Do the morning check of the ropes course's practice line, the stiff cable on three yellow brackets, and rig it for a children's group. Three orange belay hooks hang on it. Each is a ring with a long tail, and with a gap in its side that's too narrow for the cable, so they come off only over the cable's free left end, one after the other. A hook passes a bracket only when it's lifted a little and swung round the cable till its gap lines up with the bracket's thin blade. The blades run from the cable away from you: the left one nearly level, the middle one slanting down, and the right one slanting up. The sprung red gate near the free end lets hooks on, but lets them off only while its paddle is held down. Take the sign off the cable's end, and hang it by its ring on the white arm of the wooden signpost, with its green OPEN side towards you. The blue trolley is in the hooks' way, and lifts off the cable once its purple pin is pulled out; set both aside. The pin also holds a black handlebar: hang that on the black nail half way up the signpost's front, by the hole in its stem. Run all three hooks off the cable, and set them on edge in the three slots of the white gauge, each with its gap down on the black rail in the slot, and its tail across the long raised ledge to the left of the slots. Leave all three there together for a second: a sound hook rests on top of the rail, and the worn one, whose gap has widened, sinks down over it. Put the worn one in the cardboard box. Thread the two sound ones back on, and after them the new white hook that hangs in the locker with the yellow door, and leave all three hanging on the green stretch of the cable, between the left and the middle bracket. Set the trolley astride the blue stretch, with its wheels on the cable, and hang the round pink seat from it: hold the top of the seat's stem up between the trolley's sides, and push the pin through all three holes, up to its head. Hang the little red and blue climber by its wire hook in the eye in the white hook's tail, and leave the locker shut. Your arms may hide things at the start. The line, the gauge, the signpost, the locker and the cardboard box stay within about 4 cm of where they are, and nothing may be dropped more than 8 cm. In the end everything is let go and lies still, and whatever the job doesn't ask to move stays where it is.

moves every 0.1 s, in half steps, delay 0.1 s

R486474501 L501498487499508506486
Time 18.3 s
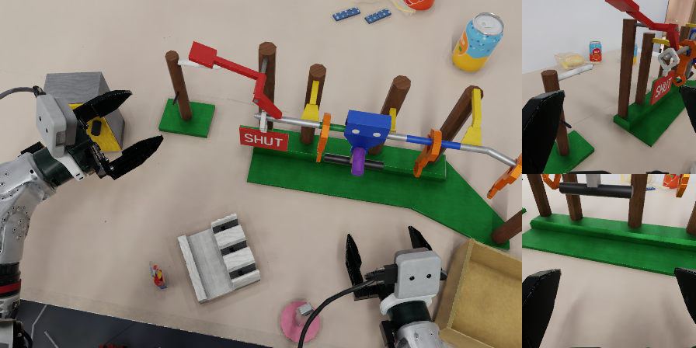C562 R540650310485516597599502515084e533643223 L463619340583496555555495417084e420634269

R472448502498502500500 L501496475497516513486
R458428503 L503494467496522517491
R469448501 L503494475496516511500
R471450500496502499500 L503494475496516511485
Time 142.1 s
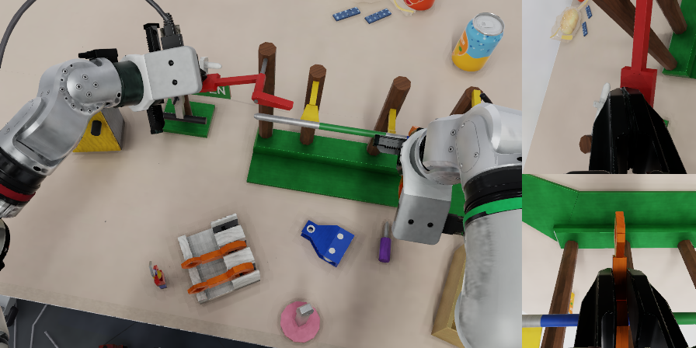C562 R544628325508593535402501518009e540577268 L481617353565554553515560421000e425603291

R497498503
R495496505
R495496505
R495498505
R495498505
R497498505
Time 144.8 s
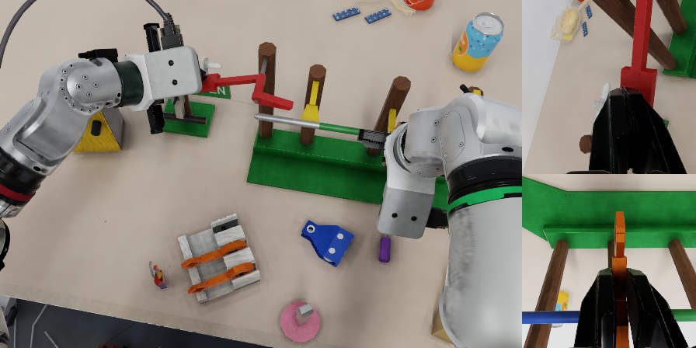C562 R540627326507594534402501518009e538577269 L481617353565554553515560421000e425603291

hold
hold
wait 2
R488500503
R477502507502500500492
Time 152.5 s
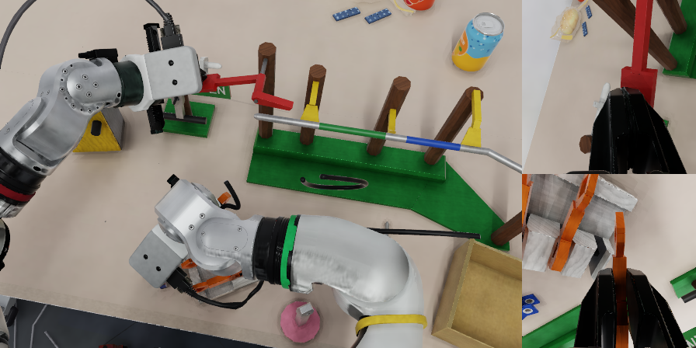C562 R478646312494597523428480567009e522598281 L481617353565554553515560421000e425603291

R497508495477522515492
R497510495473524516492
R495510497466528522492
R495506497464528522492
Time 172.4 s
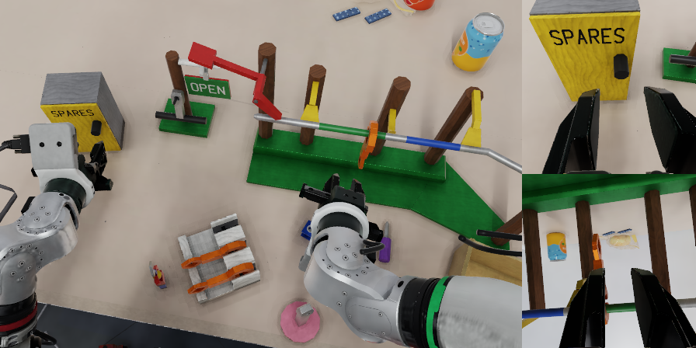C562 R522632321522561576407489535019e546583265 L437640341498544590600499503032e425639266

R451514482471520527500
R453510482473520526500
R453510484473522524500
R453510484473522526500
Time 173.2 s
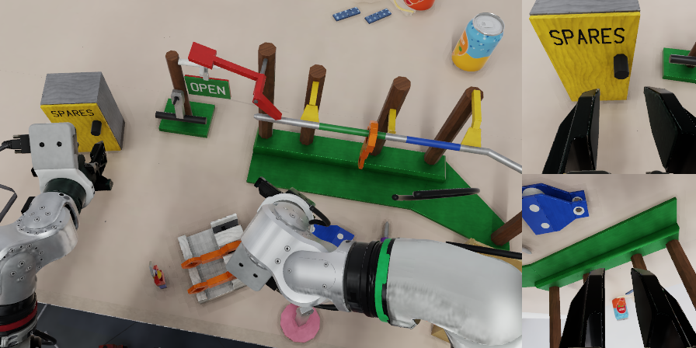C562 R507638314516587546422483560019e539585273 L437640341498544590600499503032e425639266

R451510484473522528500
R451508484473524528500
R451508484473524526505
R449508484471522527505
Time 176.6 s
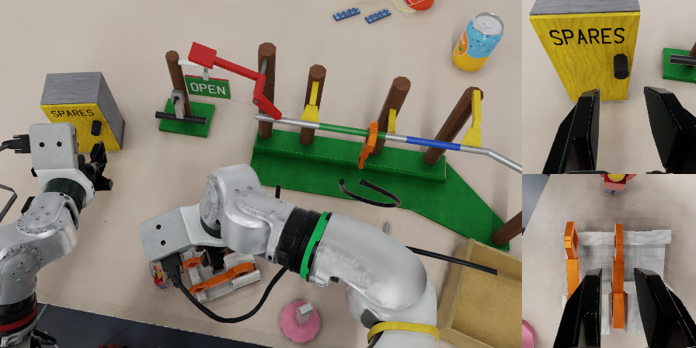C562 R479653303471595489464500593024e526602280 L437640341498544590600499503032e425639266

R503520503
R502520502
R502520502
R502518502
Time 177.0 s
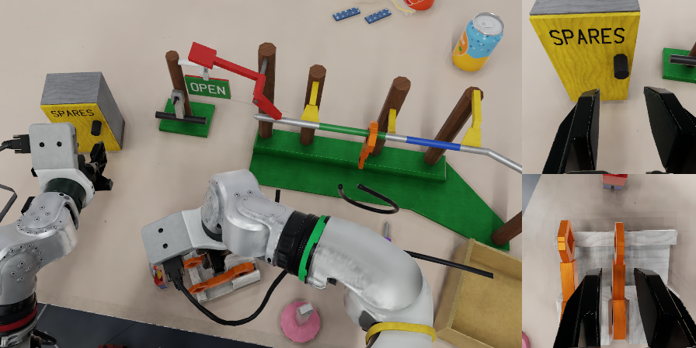C562 R479656303471595489464500593024e526603280 L437640341498544590600499503032e425639266

R502512502
R502508502
R502504500
R502504500
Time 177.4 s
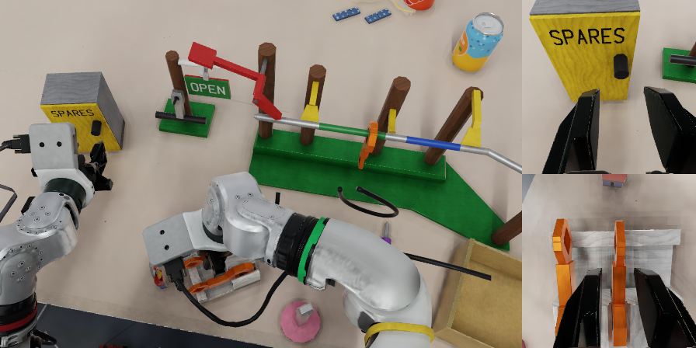C562 R479657303472595489464500593024e526604280 L437640341498544590600499503032e425639266

hold
R502504500
hold
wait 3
R500500500500500500476
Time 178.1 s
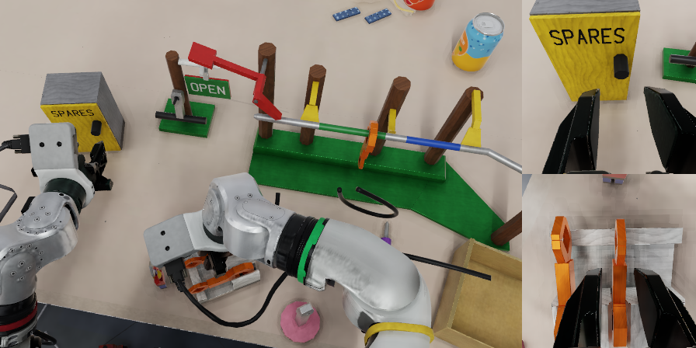C562 R480657303472595489464500593024e526604280 L437640341498544590600499503032e425639266

R500500500500500500476
R500500500500500500489
R500500500500500500492
R500500500500500500492
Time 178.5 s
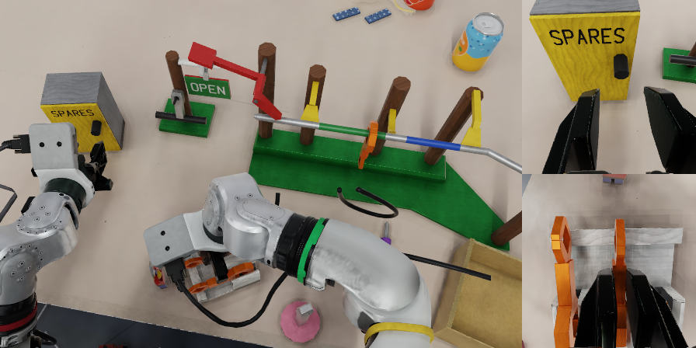C562 R480657303472596489464500593009e526603280 L437640341498544590600499503032e425639266

R500500500500500500492
R500480500
R500462500
R507432496500504502492
R515416493500508502492
R544410476500520500492
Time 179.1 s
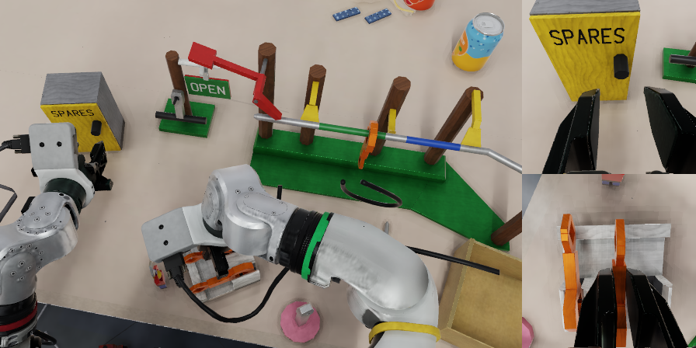C562 R482646303473596492467499594009e531598278 L437640341498544590600499503032e425639266

R567414461500528498492
R585416451499536496492
R584418445499536496492
R586420446499536496492
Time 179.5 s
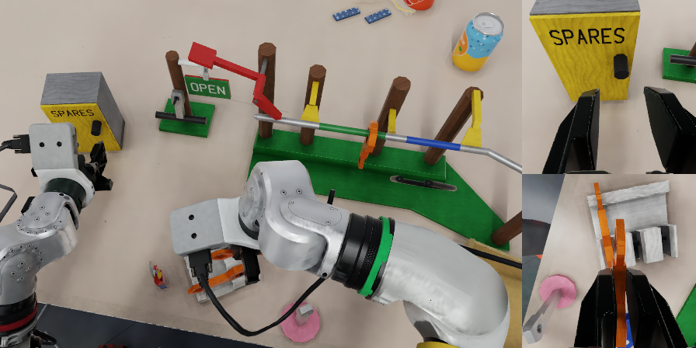C562 R498632296474597499488498599009e542589270 L437640341498544590600499503032e425639266

R588422446499536496492
R580434454499532496492
R569448460497530497492
R565460467497526497492
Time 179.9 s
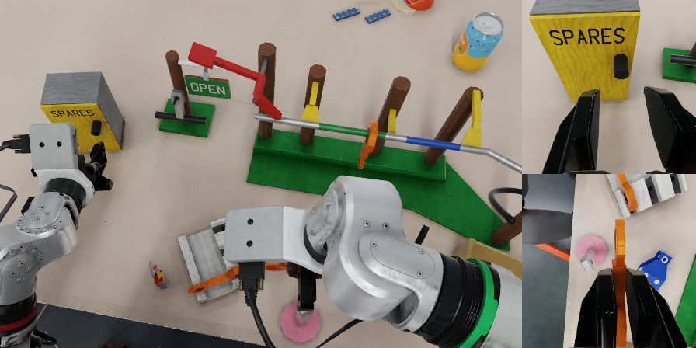C562 R512620288477597504508498600009e550581259 L437640341498544590600499503032e425639266

R542476478498518498492e516470449
R550488485498520498492e515478446
R562498482494524499492
R575502486494532501492
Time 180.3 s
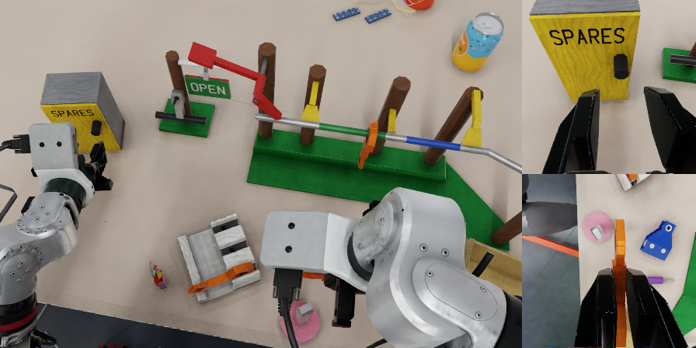C562 R522617285479598507522498598009e554579249 L437640341498544590600499503032e425639266

R574512494496530499492
R576522502496530499492
R580528503496530499492
R579532505498530500492
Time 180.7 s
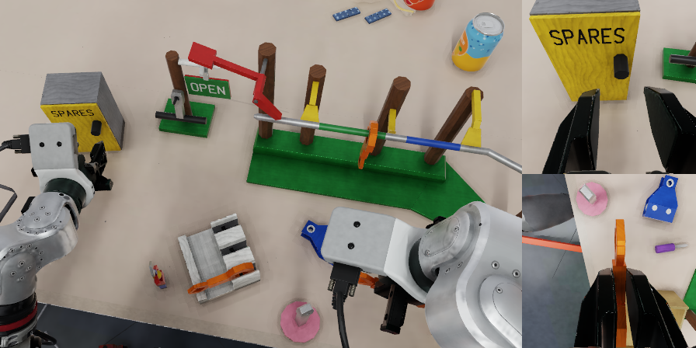C562 R534620284481598508537499593009e556580242 L437640341498544590600499503032e425639266

R579536507500530500492
R578540510500528500492
R555528508500520500492
R557528508500520500492
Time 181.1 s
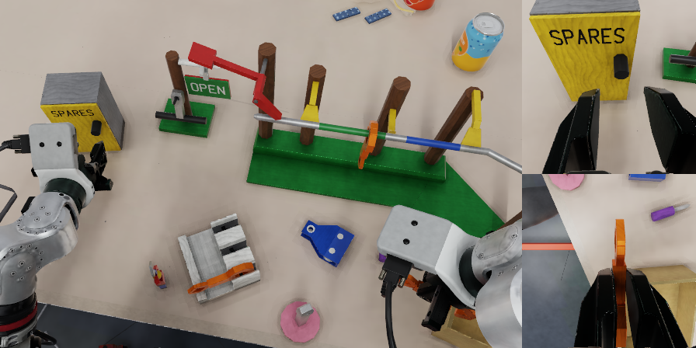C562 R546626285482598511552500586009e558583237 L437640341498544590600499503032e425639266

R563532509500524500492
R577538508498530500492
R557526506500522500492
R559526506500522498492
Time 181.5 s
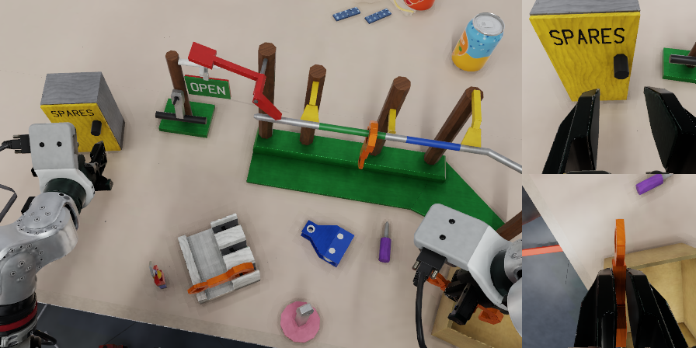C562 R557632286483598512563501578009e558585237 L437640341498544590600499503032e425639266

R565532506500524500492
R577540506498530500492
R556526504500522500492
R554526504500522500492
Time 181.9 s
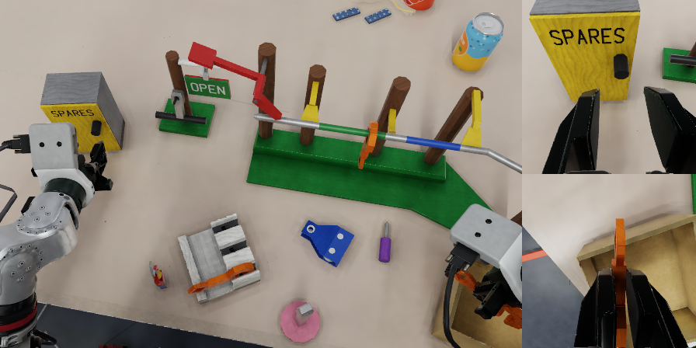C562 R567637287486598513572501570009e559586239 L437640341498544590600499503032e425639266

R562530505500524502492
R577538506500530502492
R558524504502522502492
R533510501502514500492
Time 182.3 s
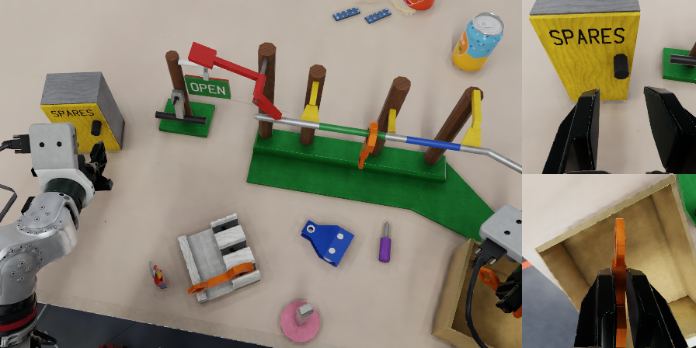C562 R577643288488598514580501560009e559588242 L437640341498544590600499503032e425639266

R514500499502506500492
R505528497
R505548497
R502546498
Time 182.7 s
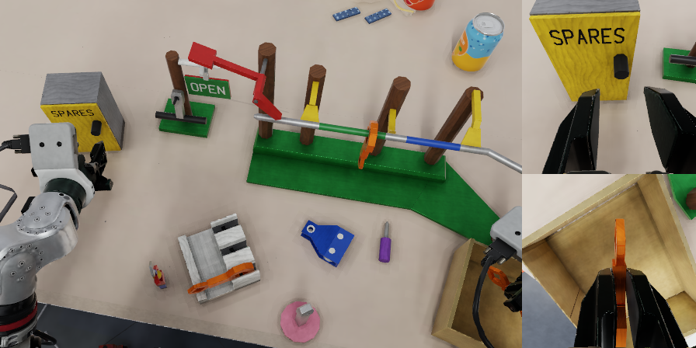C562 R578648287488598514581501559009e559590244 L437640341498544590600499503032e425639266

R504536501
R506532499
R504532499
R506526499
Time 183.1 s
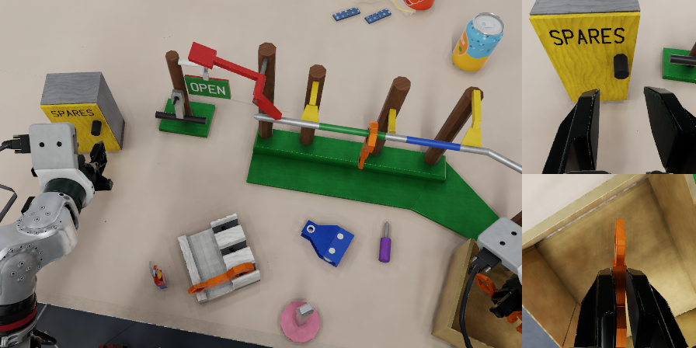C562 R577653288488598515581501559009e559593245 L437640341498544590600499503032e425639266

R506520499
R507514496
R505512497
R505514495
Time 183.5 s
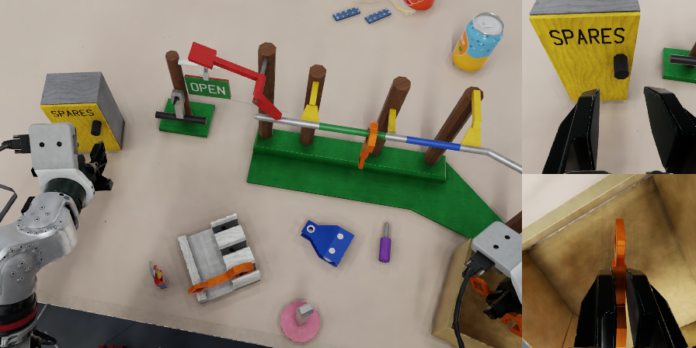C562 R577656288488598515581501559009e559594246 L437640341498544590600499503032e425639266

R505516495
R507516496
R507510496
R507504496
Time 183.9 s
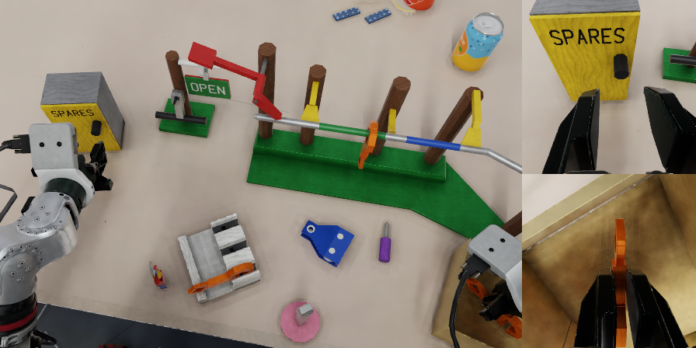C562 R577659288488598515581501559009e559595246 L437640341498544590600499503032e425639266

R507500494
R507500494
R507500494
R507500494
R503500497
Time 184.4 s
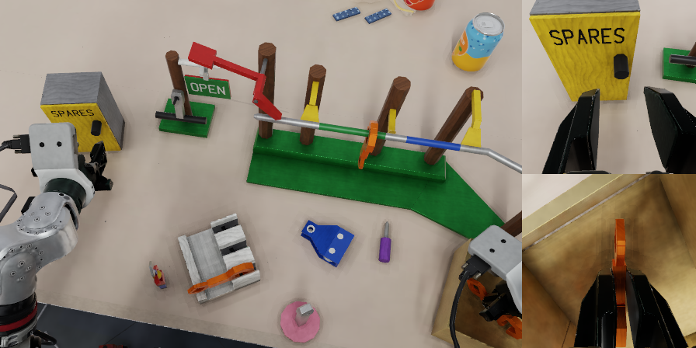C562 R578659288488598515581501558009e559595246 L437640341498544590600499503032e425639266

hold
hold
hold
R502500500500502500518
R502500500500502500518
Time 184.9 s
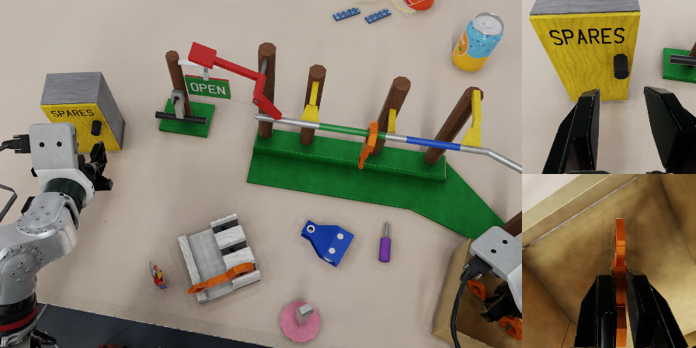C562 R578659287488598515582501558012e559595246 L437640341498544590600499503032e425639266

R502500500500500500514
hold
hold
hold
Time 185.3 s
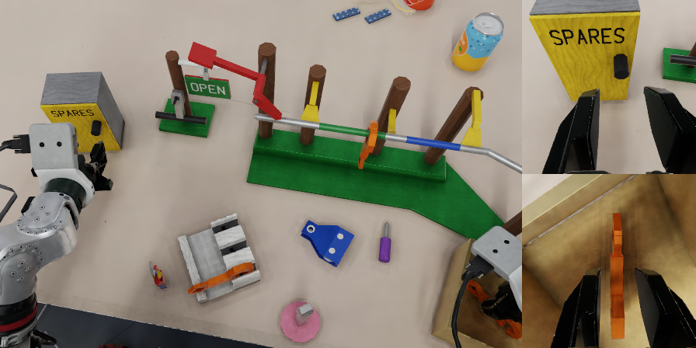C562 R578659287488598516582501558025e559594245 L437640341498544590600499503032e425639266

hold
R498454500
R498406498
R464396502500488500500
R429416505498478502500
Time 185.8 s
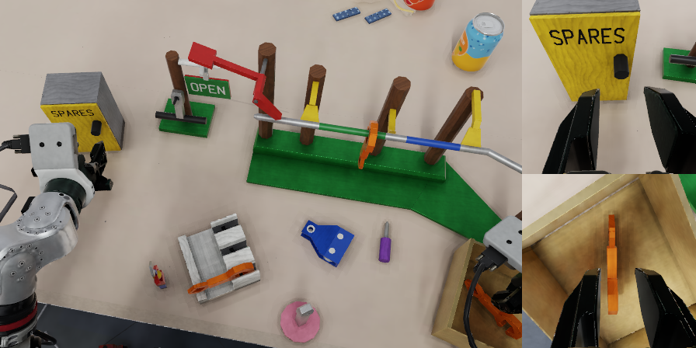C562 R578646288488598518582499558025e559591243 L437640341498544590600499503032e425639266

R408452510499470504500
R408474512502470502500
R410490511504470501500
R435492512504478501500
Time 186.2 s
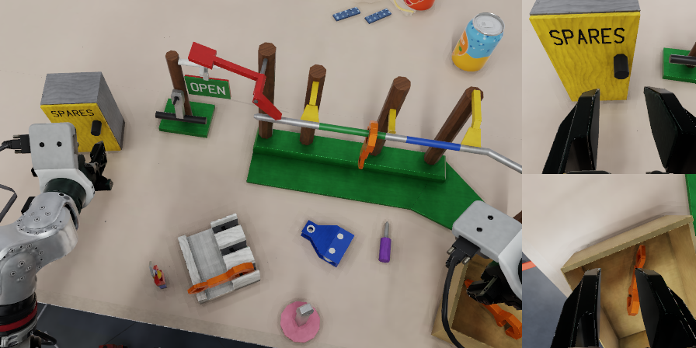C562 R561640290483598515569501572025e559587241 L437640341498544590600499503032e425639266

R433490513505478503500
R426488516505476503500
R410486518507470505500
R433490513505478503500
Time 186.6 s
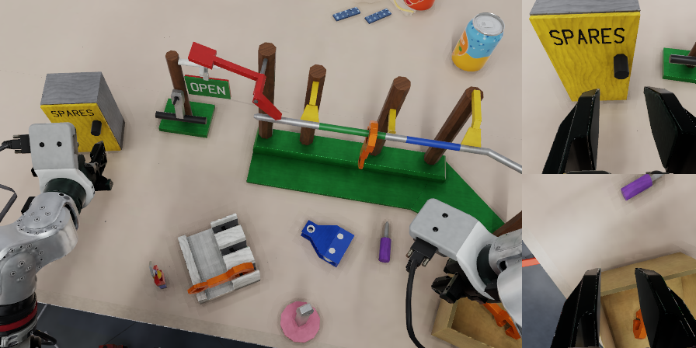C562 R550639292480597514559500581025e558586242 L437640341498544590600499503032e425639266

R433492511505476503500
R425492512505474503500
R411490513505468503500
R410492511505466503500
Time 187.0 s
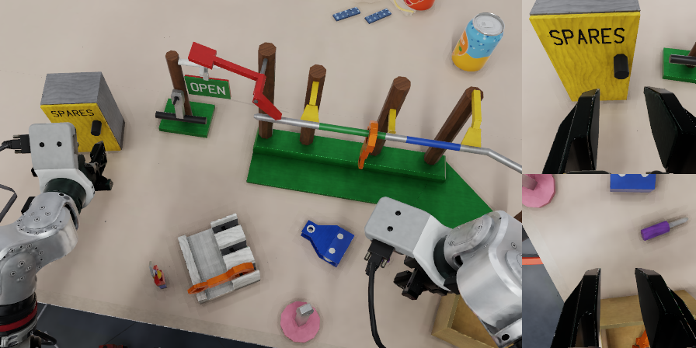C562 R537638293476596512546500589025e557587247 L437640341498544590600499503032e425639266

R410496510505464503500e491514541
R420498507505468503500e490516539
R420498507505468503500
R420498509507466503500
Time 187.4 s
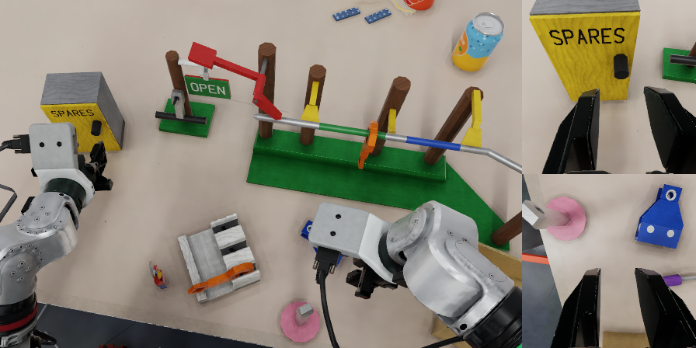C562 R525639294472596508530501595025e556588253 L437640341498544590600499503032e425639266

R431502505505470503500
R431504505503468503500
R425508502501464504500
R435506504503468503500
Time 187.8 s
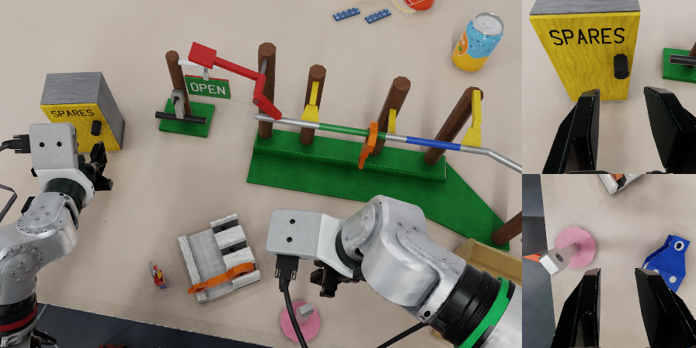C562 R510641294468595501508502600025e551590261 L437640341498544590600499503032e425639266

R440508505504470501500
R431510505502466502500
R439508503502470502500
R444508504502472502500
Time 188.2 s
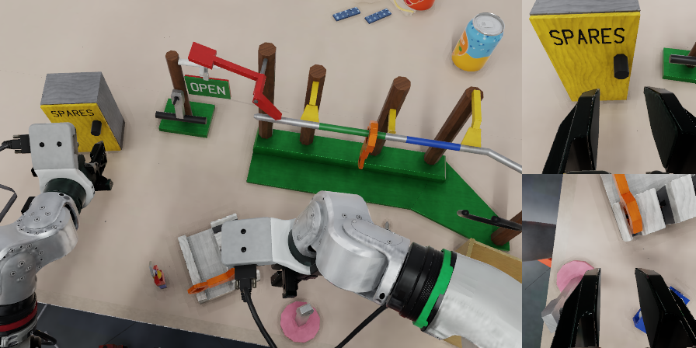C562 R501644295468594495492502600025e546592268 L437640341498544590600499503032e425639266

R444506504502472502500
R439508503503470503500
R464502504504482501500
R470500503504484501500
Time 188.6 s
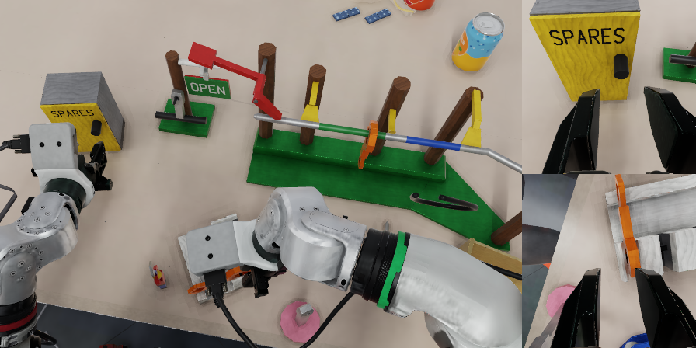C562 R492646295467594490478502598025e541594273 L437640341498544590600499503032e425639266

R470500503504484501500
R466500501502482502500
R472500502502486502500
R476498503502488502500
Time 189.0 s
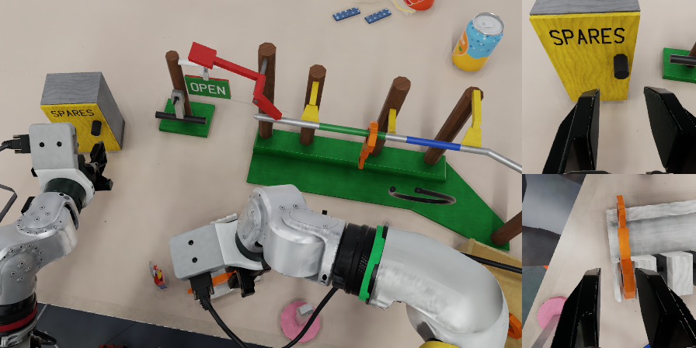C562 R488647295468594487471503596025e537595275 L437640341498544590600499503032e425639266

R478498503504488501500
R478498503504488501500
R478496503504488501500
R480496502502490502500
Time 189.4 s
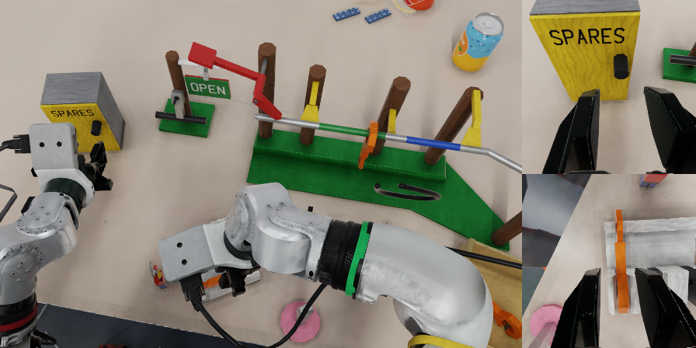C562 R484648295468594486465502594025e535595277 L437640341498544590600499503032e425639266

R486496501502492502500
R492494502
R494494501
R494494501
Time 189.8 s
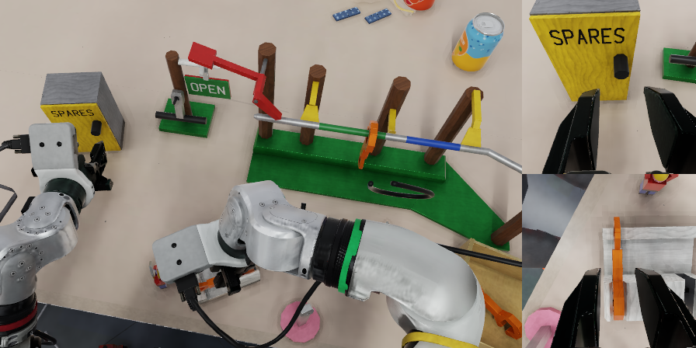C562 R484648295468594485464502593025e534595277 L437640341498544590600499503032e425639266

R494494501
R496494501
R496496501
R496496499
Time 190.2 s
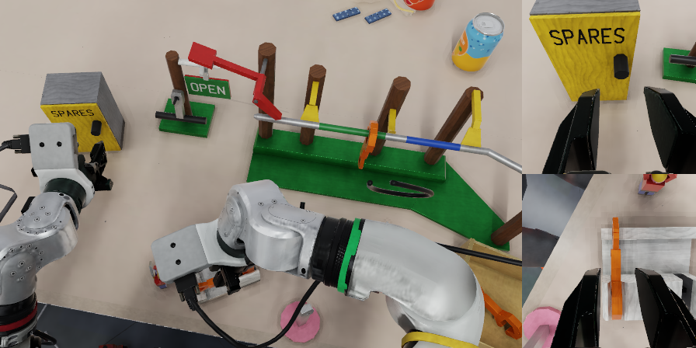C562 R484647295468594486463502593025e534595277 L437640341498544590600499503032e425639266

hold
hold
hold
hold
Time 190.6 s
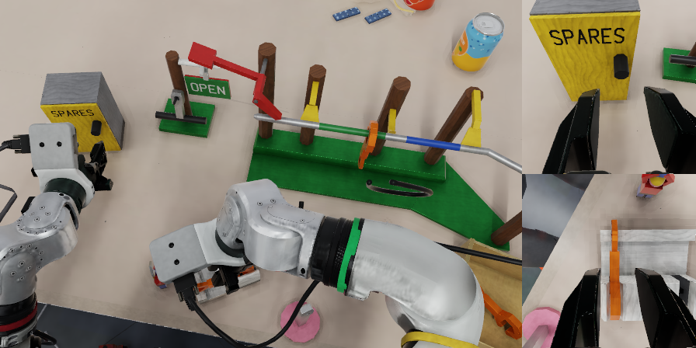C562 R483647295468594486463501593025e534596277 L437640341498544590600499503032e425639266

R500518500
R502530500
R502538500502500500500
R504532501
R502524502
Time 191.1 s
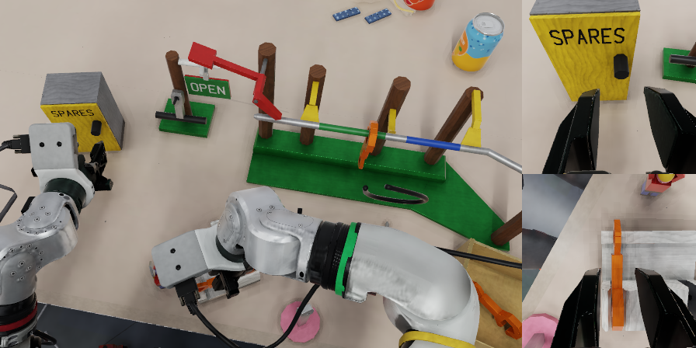C562 R483652295468594487463500593025e534598277 L437640341498544590600499503032e425639266

R502522500
R502522500
R504522499
R504522499
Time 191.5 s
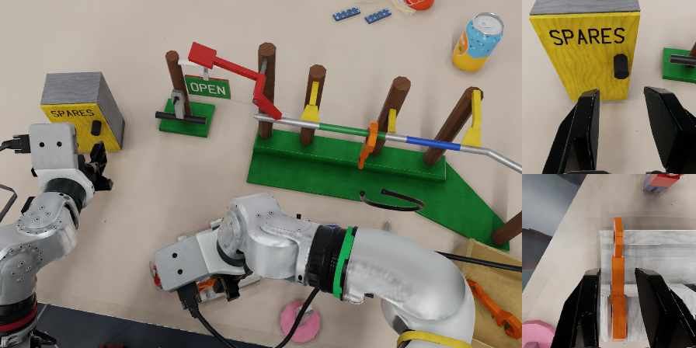C562 R483655295468594487462500593025e533600277 L437640341498544590600499503032e425639266

R502520500
R502514500
R502510500
R504506499
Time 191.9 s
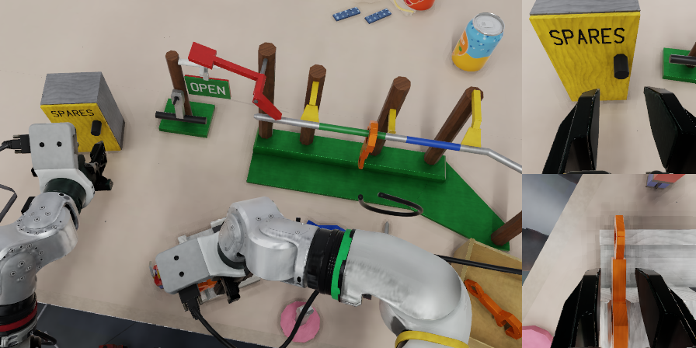C562 R483656295468594487462500593025e533601277 L437640341498544590600499503032e425639266

R504506499
R502504500
R502506500
R502504500
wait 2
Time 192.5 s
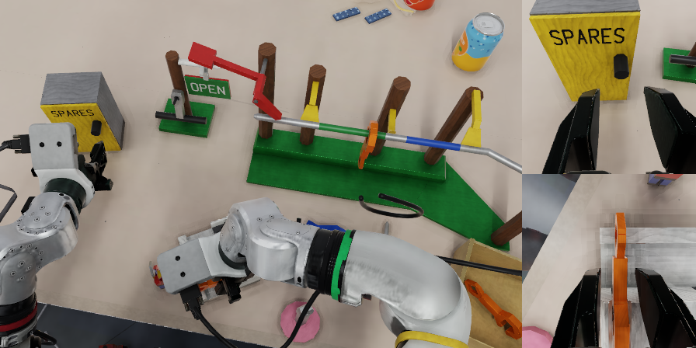C562 R483657295468594487462500593025e533601277 L437640341498544590600499503032e425639266

hold
R500500500500500500475
R500500500500500500475
R500500500500500500487
R500500500500500500492
